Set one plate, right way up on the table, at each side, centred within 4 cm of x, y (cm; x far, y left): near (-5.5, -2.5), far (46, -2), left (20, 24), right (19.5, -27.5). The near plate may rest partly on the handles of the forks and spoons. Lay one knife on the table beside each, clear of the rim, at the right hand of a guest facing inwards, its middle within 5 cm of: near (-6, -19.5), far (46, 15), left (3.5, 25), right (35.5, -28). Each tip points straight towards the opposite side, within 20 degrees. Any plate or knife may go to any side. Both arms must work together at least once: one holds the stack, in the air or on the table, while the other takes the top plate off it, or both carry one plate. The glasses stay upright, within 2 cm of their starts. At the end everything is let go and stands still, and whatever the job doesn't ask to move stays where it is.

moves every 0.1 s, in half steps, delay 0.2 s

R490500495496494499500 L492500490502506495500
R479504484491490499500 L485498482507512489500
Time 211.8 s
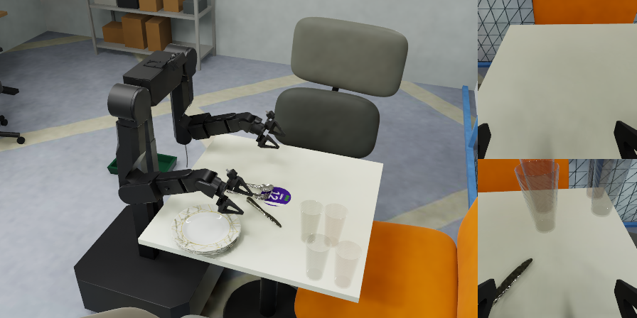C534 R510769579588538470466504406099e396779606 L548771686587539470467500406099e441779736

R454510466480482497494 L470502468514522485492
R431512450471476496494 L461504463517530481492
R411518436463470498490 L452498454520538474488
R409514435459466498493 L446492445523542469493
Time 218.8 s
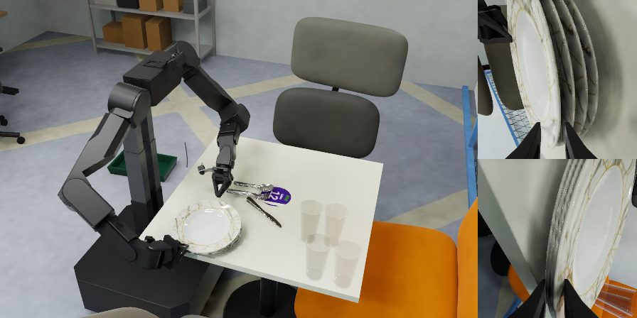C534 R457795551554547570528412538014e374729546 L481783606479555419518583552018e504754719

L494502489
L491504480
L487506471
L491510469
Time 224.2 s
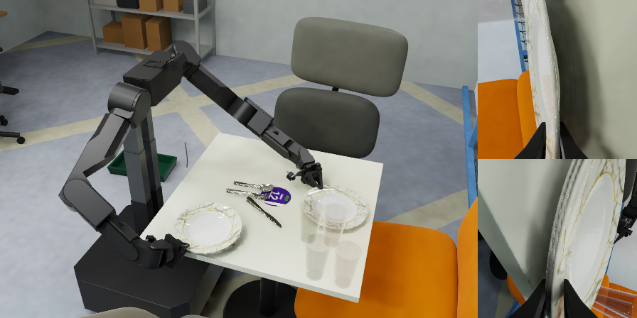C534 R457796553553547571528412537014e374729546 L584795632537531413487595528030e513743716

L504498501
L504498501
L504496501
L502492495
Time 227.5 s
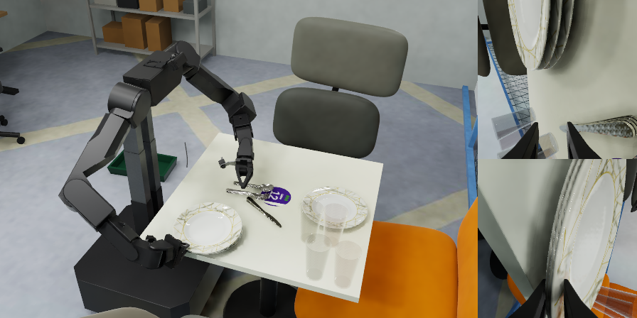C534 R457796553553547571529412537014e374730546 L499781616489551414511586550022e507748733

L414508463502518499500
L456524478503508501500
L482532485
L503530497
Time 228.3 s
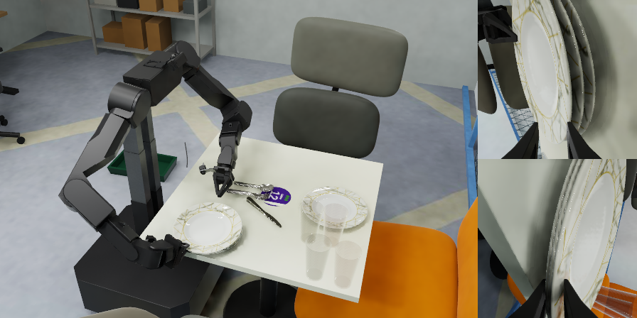C534 R457796553553547571529412537014e374730546 L482783607479552417518585549022e506751722

L498514505
L499512504
L501508504
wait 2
L501508497
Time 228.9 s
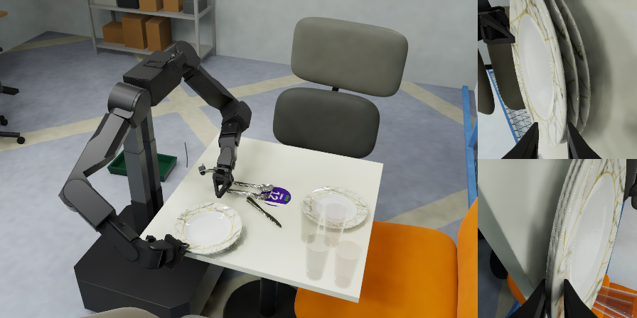C534 R457796553553547571529412537014e374730546 L481784608478552418517585550022e506752722

L504512492
L505518490
L501516485
L496508489
L496504495
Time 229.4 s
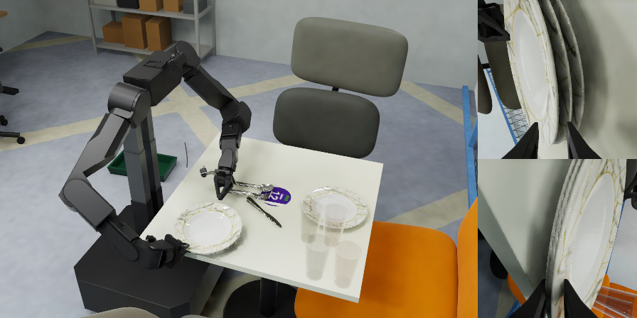C534 R457796553553547571529412537014e374730546 L482787607479552418517585550022e505752721

L496500489
L493502479
L489504468
L487506464
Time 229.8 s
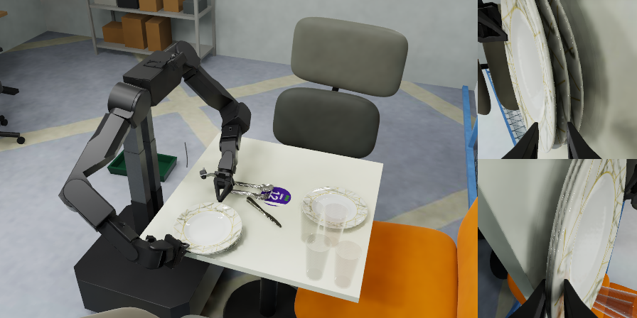C534 R457796553553547571529412537014e374730546 L482788605478553418516585550022e505753719

L491506469
L495508474
L498510488500500500478
L501514502500500500478
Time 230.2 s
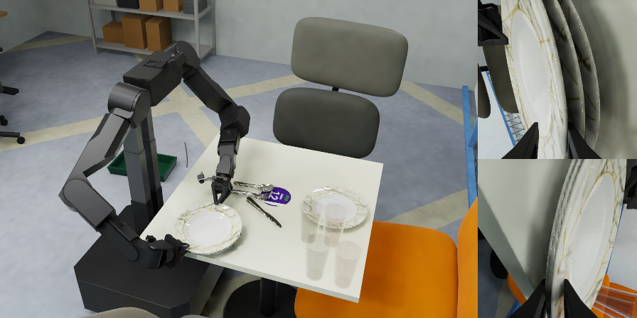C534 R457796553553547570529412537014e374730546 L480790600478553418517585550022e504754714

L499504503498500501490
R499498504 L496500501500500500493
R501498504 L496500499500502500493
R501498504 L496498499500502500493
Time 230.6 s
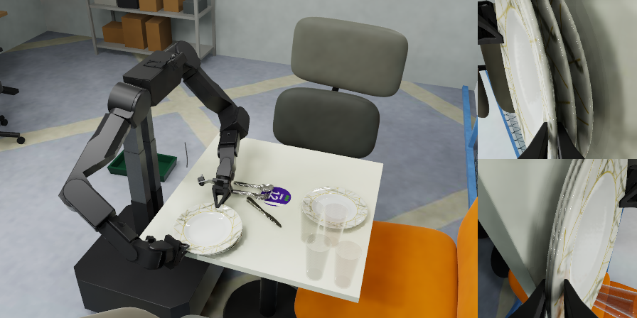C534 R457796552554547570529412537014e374729546 L481791599479553418516585550007e503754713

R501498504
R499498504
R499498504
R501498504
R502498506
R501498504
R506492504500498500514
R510488505499498498512
R509490507499498498510 L507496513494500500493
R508488510 L516492522488500502493
R506488511 L536492542480498503494
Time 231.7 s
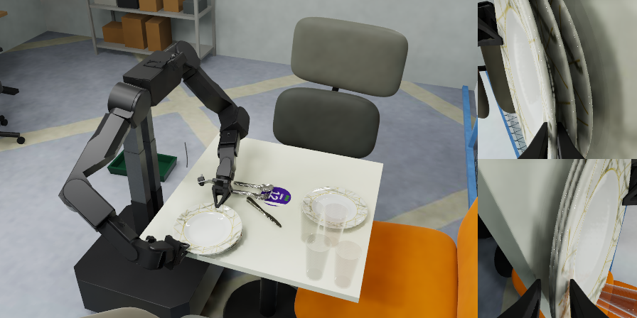C534 R457797552554548569531412537024e374729546 L480791599477551417517586549007e503754716

R506488511 L547488555474498505494
R506494511 L549492553478496504495
R506498511 L545492537484494502500
R505502509501498497477 L531494516492494501500
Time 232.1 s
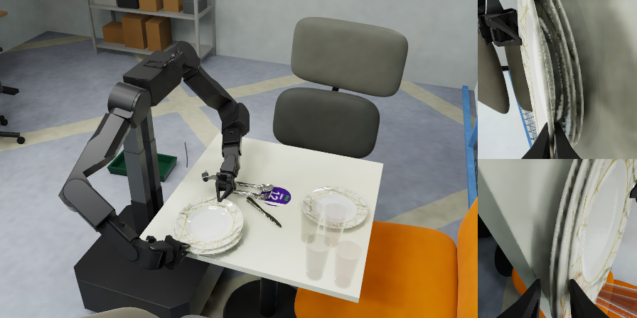C534 R457797552554548569531413537024e374729546 L484788608473537411515593534003e503754724

R506500504501498497477 L523492505496494499500
R504500505502498499489 L522478503494494502497
R502504506502500499491 L523470511491496505497
R502504506502500499491 L538452535487490507497
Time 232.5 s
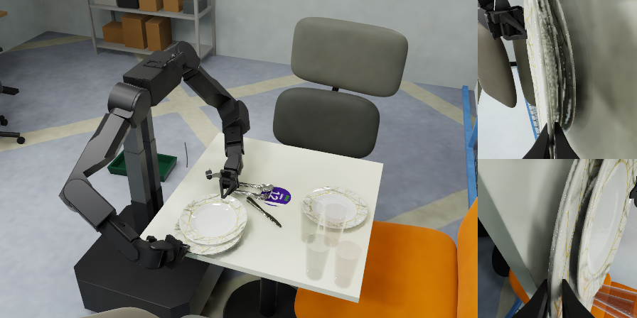C534 R458796552553548569529412538010e374729546 L486788610474534410514594531003e502754731

R502504506502500499491 L547436553482484509497
R502504506 L551442584482472504497
R502502506 L553460602485462501497
R499502504 L549474619489460504497
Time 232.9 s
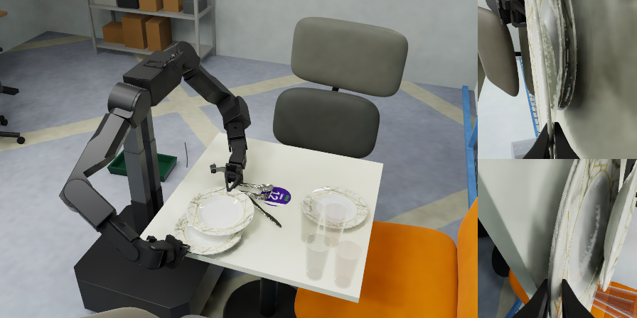C534 R458796552554548570529412538010e374730546 L494783621483528406507596527003e499752742

L549474619490460501497
L553466613489458500497
L553464613489456500497
L555466612490454497497
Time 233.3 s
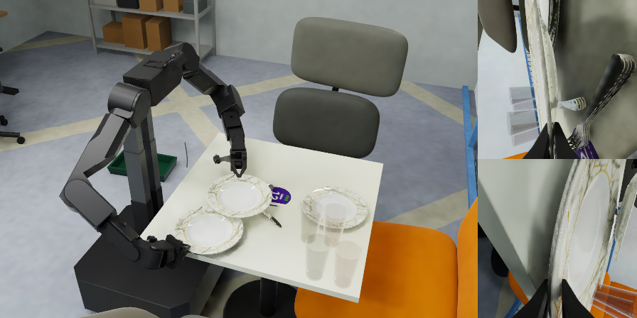C534 R458797552554548570529412538010e375730546 L504785645510526404496597526003e490748764

L556472614490452497497
L556474614492450496497
L558472615495446498497
L558470615495448498497
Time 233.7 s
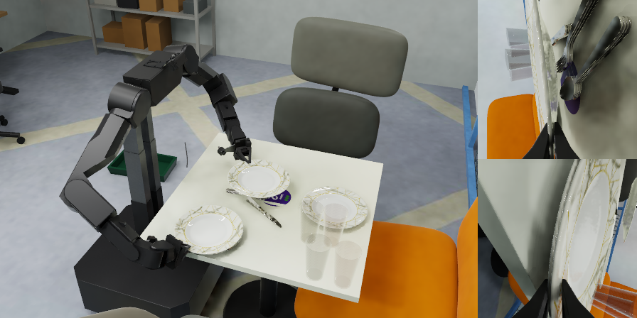C534 R458797553554548570529412538010e375730546 L515784669543524413489597521003e480741779

L557468611494450494497
L564480609495460493497
L571492604496470495497
L576516594501482497497
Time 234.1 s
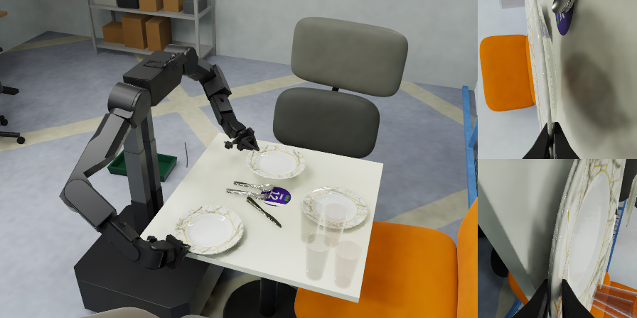C534 R458797553554548570529412538010e375730546 L524783691569523432482597515003e473735788

L577532585506490500497
L553536553507492502497
L539528531507492502497
L529516511504496501497
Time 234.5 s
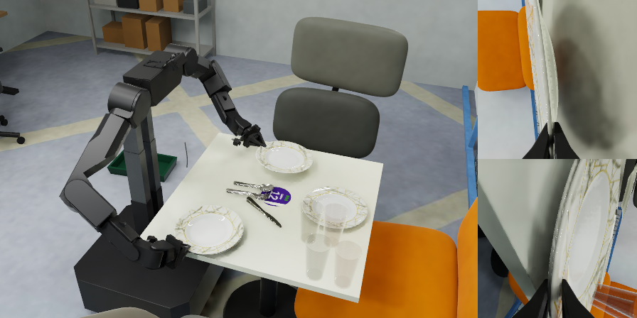C534 R458797553554548570529412538010e375730546 L533792706572529437477596518003e472732790

L523514500503496501497
L518508502500496500534
L515504505500496500534
L513500508500496500526
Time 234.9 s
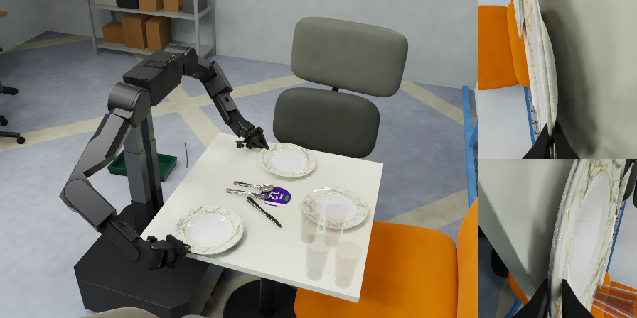C534 R458797553554548570529412538010e375730546 L535794706572531438476595520010e472732790

L512496504499496498506
L512494504
L512494504
L512494504
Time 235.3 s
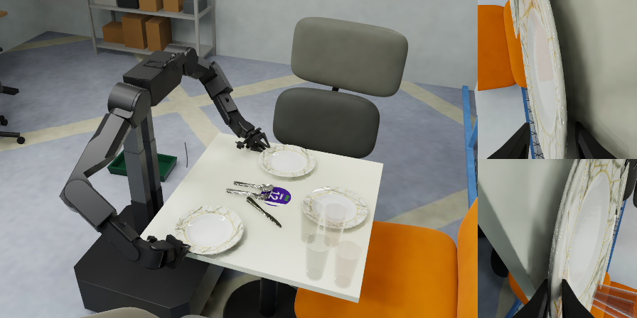C534 R458797553554548570529412538010e375730546 L535795706572532438475595521035e472733790

L510496503
L509496501
L504496501
hold
hold
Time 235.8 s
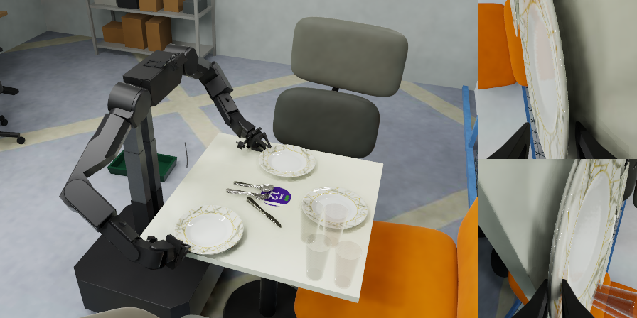C534 R458797553554548570529412538010e375730546 L536795706573532439476595520035e472733790

hold
L488498508
L476496517
L453492534
L433488550
L438446510503506503500
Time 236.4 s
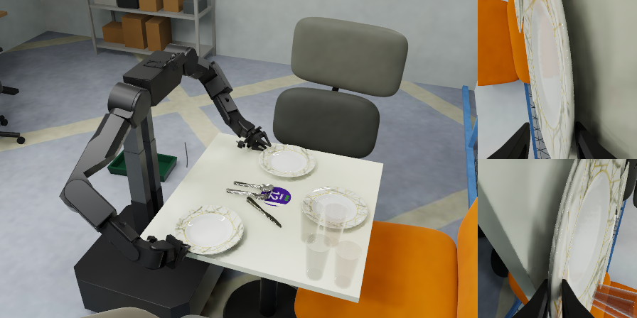C534 R458797553554548570529412538010e375730546 L534794710574530440477595519035e471730791

L451408464501508502500
L454404400497526499500
L443438372500538500500
L442464361500542500500
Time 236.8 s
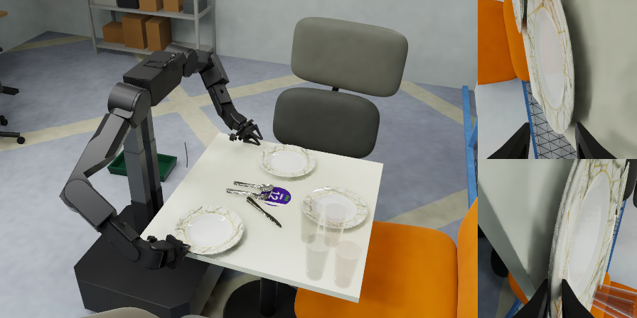C534 R458797553554548570529412538010e375730546 L525785708570536438475593525035e471724795

L434478358501542502500
L436482362501542502494
L438478361501542502494
L439480365503542501494
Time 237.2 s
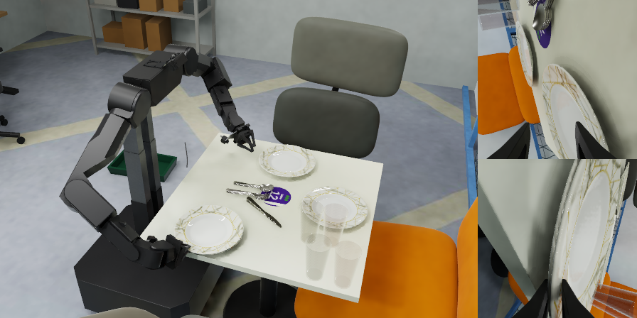C534 R458797553554548570529412538010e375730546 L515782683550540423482591536034e476731788

L437478365502544499500
L438478367502542499500
L438482367503542501500
L438482367503544501494
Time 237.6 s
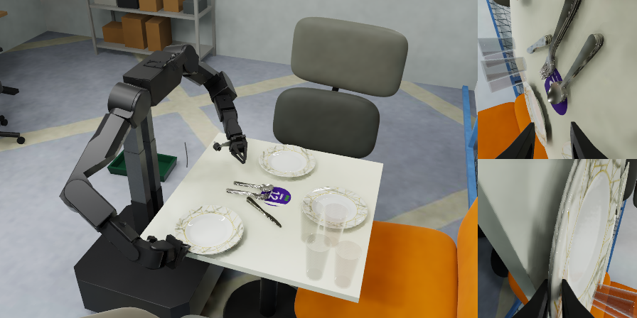C534 R458797553554548570529412538010e375730546 L504782658526546415491589545028e486743773

L443488372504542501494
L450496378508538499495
L453504379510538499500
L455508385508536499500
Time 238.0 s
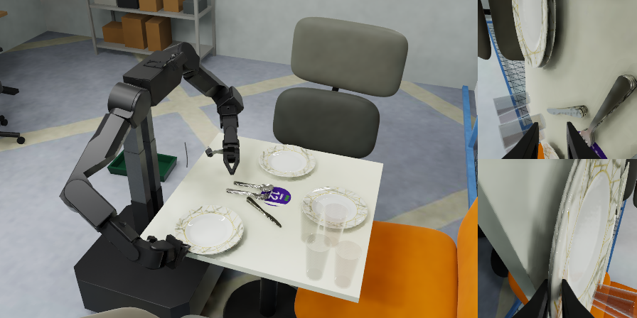C534 R458797553554548570529412538010e375730546 L492778632498549413504587549021e497750750

L462516393508532499500
L477542430508520499500
L489562457506510498500
L498568488506502500500
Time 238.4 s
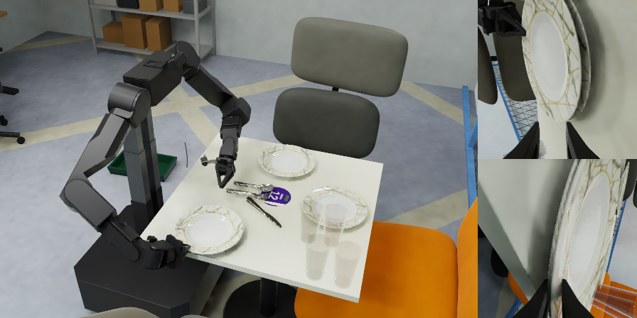C534 R458797553554548570529412538010e375730546 L483778610478551416515586548021e505751728

L497566499509498501500
L491538499
L490520501
L492510503
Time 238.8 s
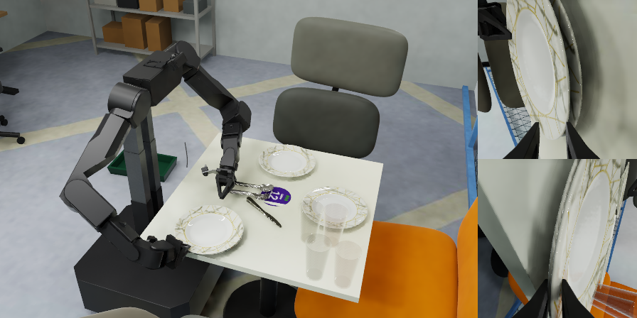C534 R458797553554548570529412538010e375730546 L484787608478553418515585551021e505752723

L493510505
L493510505
L493510505
L493510505
L496506501
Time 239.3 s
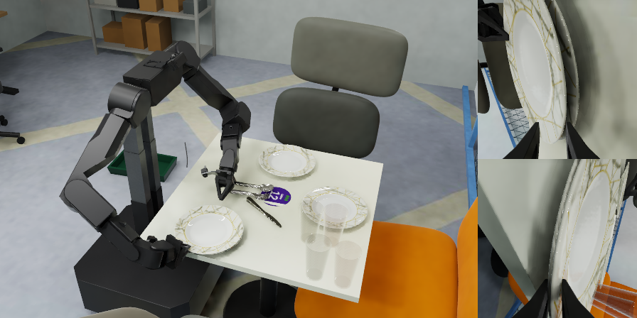C534 R458797553554548570529412538010e375730546 L483787608478553418516585551021e505753722

L501504502
hold
hold
L501506496
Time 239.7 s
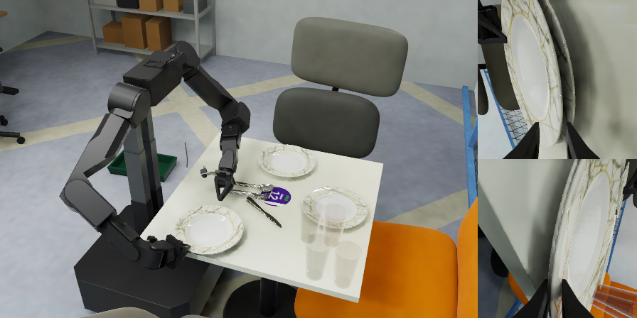C534 R458797553554548570529412538010e375730546 L483788608478553418516585551021e504753722

L503512490
L502514487
L498514484501502502500
L498508488
L500504494
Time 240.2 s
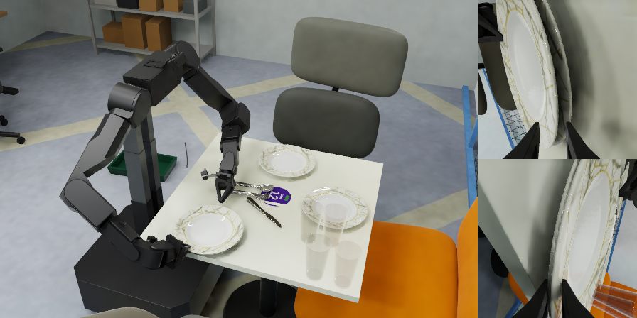C534 R458797553554548570529412538010e375730546 L483791607478554419516584551021e504753721

L498500488
L494500479
L490500467
L489502464
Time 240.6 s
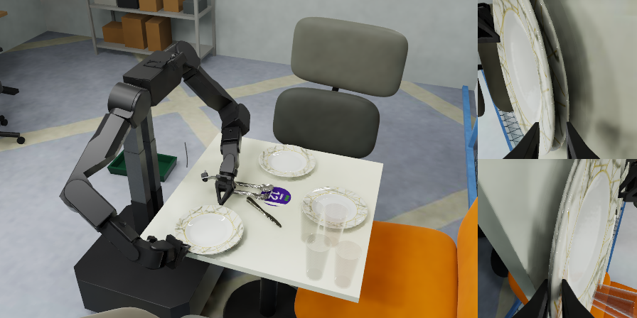C534 R458797553554548570529412538010e375730546 L483792605477554419515584552021e504754718

L493504469
L497504473
L500506487500500500479
L502510499498500501479
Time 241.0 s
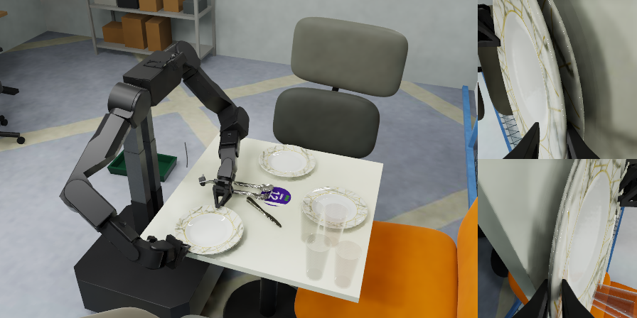C534 R458797553554548570529412538010e375730546 L481793600477554419515584552021e503755714

L500498500496500499491
L498498501498500501491
L498498501500500500491
hold
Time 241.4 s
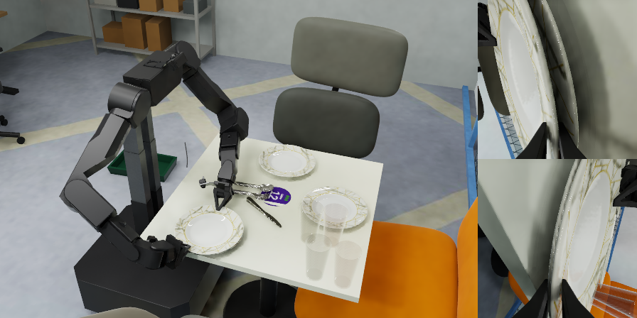C534 R458797553554548570529412538010e375730546 L481795600477554419515584551009e503755713

hold
L497496499
L497496499
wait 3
R506496500500498500514
R511490500500500500510
R509492501499500498508 L510494509494500500491
R508492499 L516490520486500503492
R506492500 L533490544479500501493
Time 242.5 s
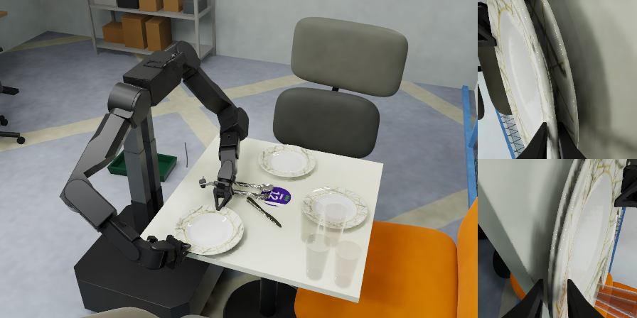C534 R458797553553548570531412537019e375730546 L481794599477552418515586549007e502755715

R506492500 L545490560475498501494
R506496500 L545490556479498501495
R506502500 L536490540485498501500
R506504500499500498481 L521494518492498501500
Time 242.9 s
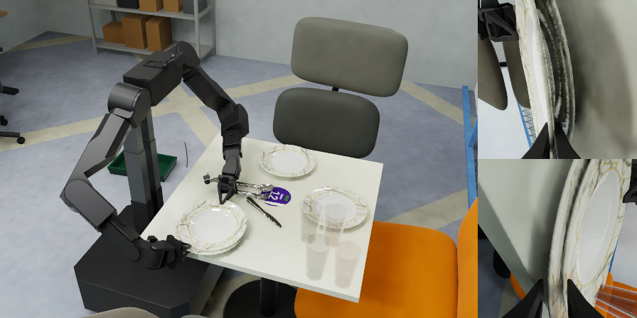C534 R458797553553548570530412537019e375730546 L487791607475536410514593534003e502756724

R504506499500500500481 L513496508
R502504495498500501493 L515480505496500499497
R500506494498500501494 L516466509492500503497
R498508494499502503494 L522444531487498507497
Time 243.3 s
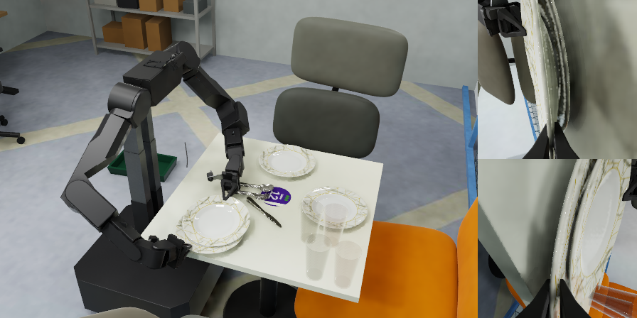C534 R459796554553547570528412537007e375731546 L488790610475533409513594531003e501755730

R498508494 L519420548482496509497
R496508495 L499430587483494506497
R496508495 L477458614484492503497
R496508495 L457480634489490506497
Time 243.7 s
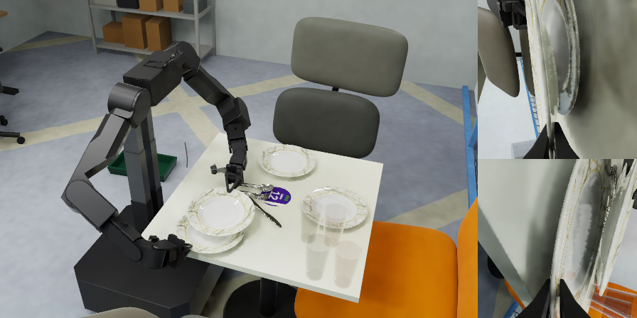C534 R460796554554546571528411537007e375731546 L492782620477527406508596526003e499753742

R496508495 L452484632493490505497
R496506495 L446470623491490499497
R496506495 L444466618490490497497
R496500495504502499494 L440474617494492500497
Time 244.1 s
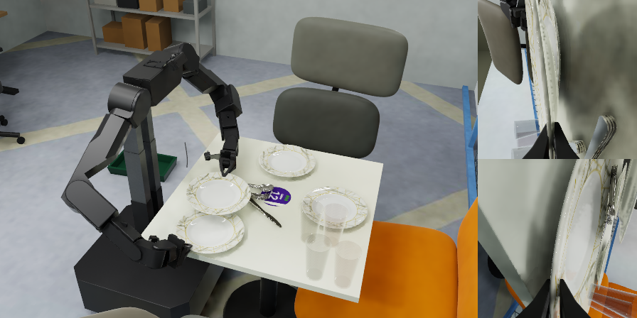C534 R460796554553547571528411537007e375731546 L484784647486524404502597524003e489747766

R498496494507504495494 L436488618496492501497
R498482494518508485494 L448506604497496499497
R501466491526512478494 L457524588502500499497
R514472486523514481500e505514507 L481540549508500499497
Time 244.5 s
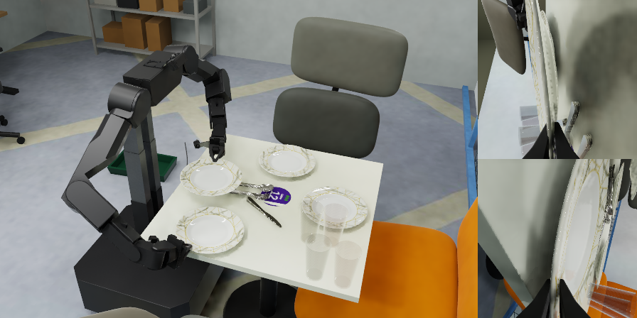C534 R460795554556540573524408531005e376732547 L472784671492523403501597523003e480738783

R524478485517514483500e513512502 L498550524513500500497
R548480485509508488500 L506540506509500497497
R570478483505508490500 L504530499508500497497
R579478484500508489498 L501510491502502499534
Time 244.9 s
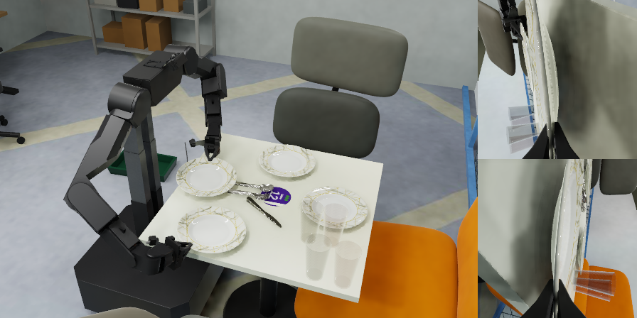C534 R463793552565526572520403517003e378736548 L470793679493531405502595530003e476734787

R574484486499508492498 L500502494499502498534
R568488488501508496498 L503500497499502498526
R572484487500508494498 L503500497499502498506
R562488489495504498498 L505500496
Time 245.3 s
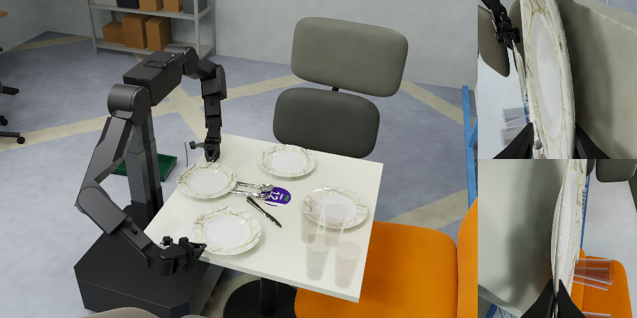C534 R476793550569524568519403515003e385740549 L469794677492531405502595531035e476735786

R553496487492504501498e536494489 L503500497
R529498492491502503498 L503500497
R510498492489500506498 L504502499
R502494495492500503533
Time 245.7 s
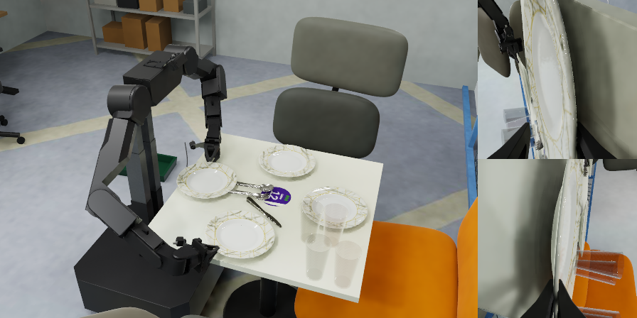C534 R486794550570528565522404517003e391741548 L470794677492531405502595531035e476736786

R496492495496498501533
R499488496497498499525
R500488494499498496506
R501488496
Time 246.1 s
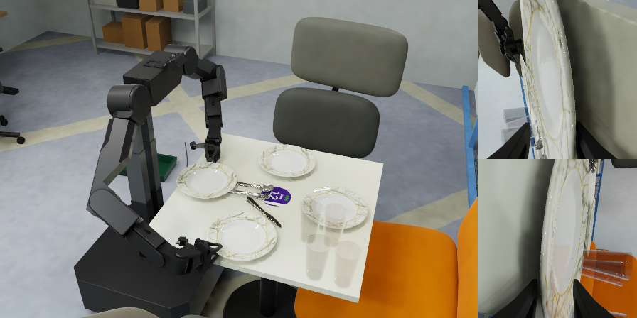C534 R486795550570531564525405519034e392741548 L470794677492531405503595531035e476736786

R502488495
R502488495
R500490494
R501492496
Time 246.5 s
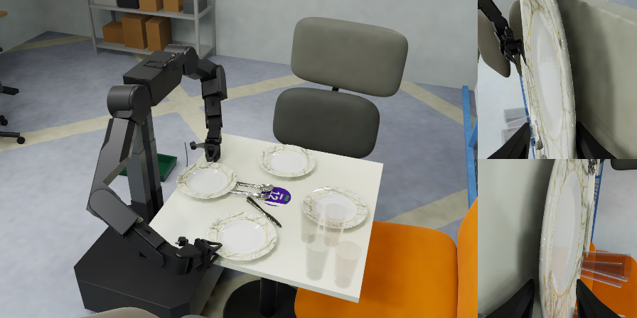C534 R486795549570531565524405520034e392740547 L470794677492531405503595531035e476736786

R504494499
R502496499
hold
hold
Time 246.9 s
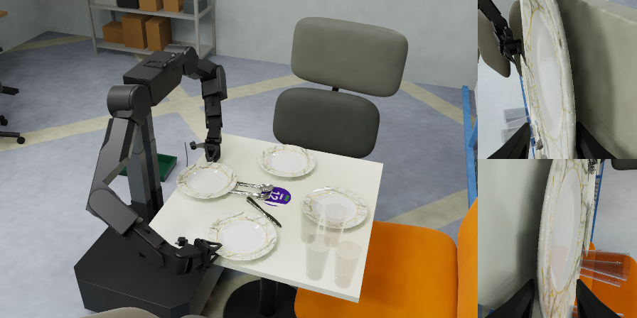C534 R486794549570531564524405521034e392740547 L470794677492531405503595531035e476736786

hold
R490498491 L502498516
R481496483 L503496531
R461494461497502503500 L505492562503498503500
R444490444498504505500 L509486586506496504500
R456468465483506523500 L525452557519490523500
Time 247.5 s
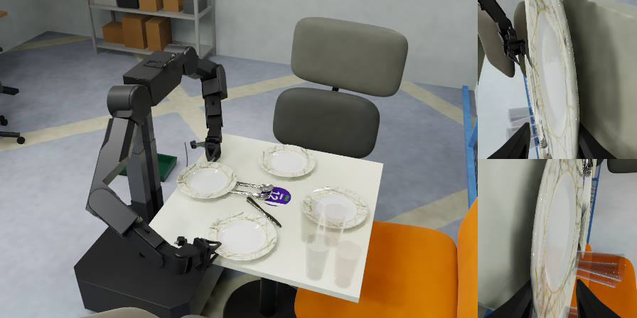C534 R484792548569529566521404521034e390736545 L470792680491528404503596528036e477731788

R483448500470508540500 L545414514528484537500
R516438581467488537500 L576394456515490531500
R550460633471486532500 L602420428511490530500
R564488666478488529500 L620462425515486529500
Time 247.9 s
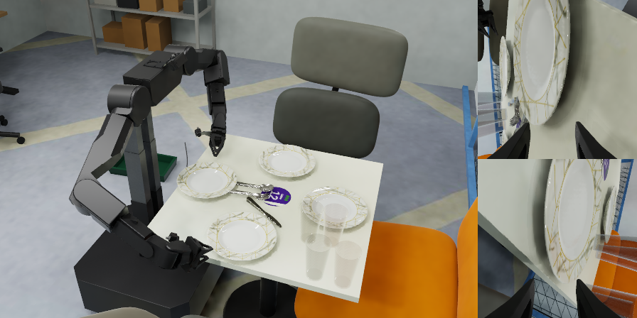C534 R479785540564558551547419534034e386725540 L479785688491545411476585546036e481721791

R561494670480486528500 L623474428515486529500
R566486655480488526496 L635486437519484529500
R568486650478490527500 L642492441521482529500
R568488648478490527500 L644492440519482529500
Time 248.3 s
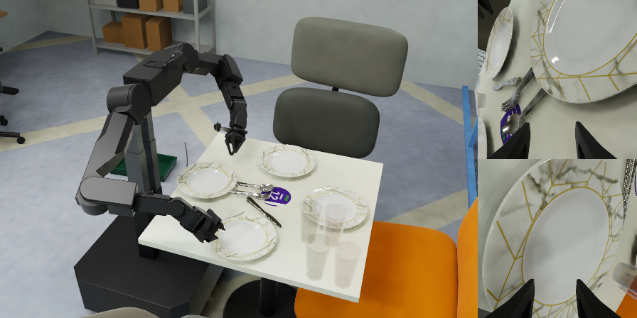C534 R489785564544581538567442546033e398724539 L500781675485556418451568555036e492723782

R568492648478490527500 L643494443522480532500
R566494642476492528500 L646498444523478534500
R566496638477494530500 L647496443523478534500
R566498631477496530500 L647498448524478536500
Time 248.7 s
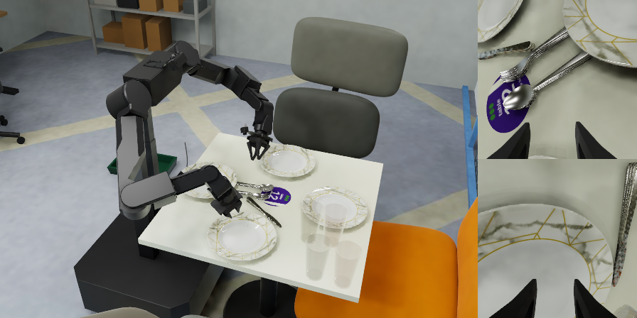C534 R500784589522595522578469554030e428731546 L525780663477564427432543559036e507727762

R567502610472500533500 L647500448524476536500
R557526558467506531495e662408578 L632504453523476534500
R556548544468508529495e635440592 L617508460523478534500
R540554530481504513500 L589510477520482527500
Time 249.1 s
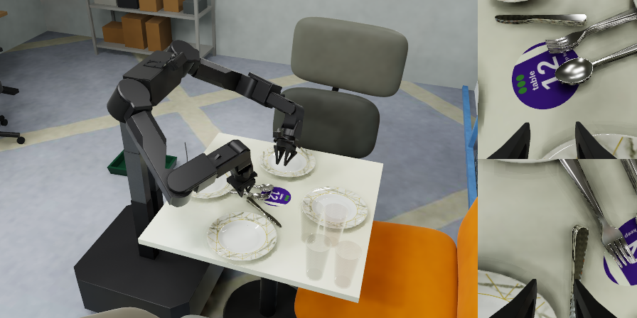C534 R508785612503599511580491560028e458725558 L550778651469569434419517556036e521720734

R503556503494504506500 L571510490517484519500
R487544475494504506500e501496497 L541510502513488508500
R488524483496502506500e503490497 L518516515509492501500
R494508489 L503510516
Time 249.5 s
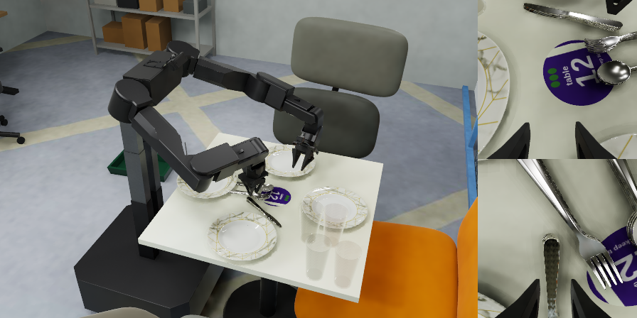C534 R514792618498600505580498559025e471719567 L562778645464571440415501552036e528709709

R506500492 L501510515
R504502494 L501510515
R502504493 L501512515
R502502495 L500510511
